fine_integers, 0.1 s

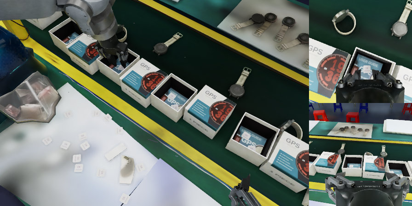R 432 -235 175, 82 9 -57, 11 -99 0, 102. L 570 279 13, 20 0 -98, 33 -94 7, 30. Camera 216 -123 646, 41 31 -86, 60 -80 0
43158,-23457,17527,-27410,-1501,-14306,10180,57016,27949,1337,30477,5332,3053,2973

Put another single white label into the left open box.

43158,-23457,17527,-27410,-1501,-14306,10180,56881,27878,4859,30447,5319,3114,3050
